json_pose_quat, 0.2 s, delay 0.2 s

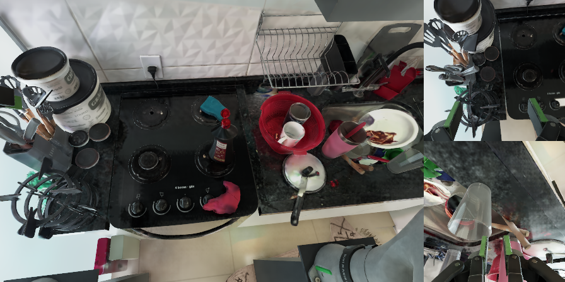R 268 -804 136, 37 32 -87, -77 63 -10, 25. L 352 333 469, 49 0 -87, -3 -100 -1, 91. Camera 75 -15 790, 47 -9 -88, -10 -99 5
{"right": {"position": [0.268, -0.804, 0.136], "rotation": [0.245, -0.424, 0.869, 0.065], "gripper": 0.025}, "left": {"position": [0.352, 0.333, 0.469], "rotation": [0.003, -0.968, 0.018, -0.251], "gripper": 0.091}}

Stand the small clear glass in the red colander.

{"right": {"position": [0.275, -0.816, 0.136], "rotation": [0.240, -0.420, 0.873, 0.057], "gripper": 0.026}}
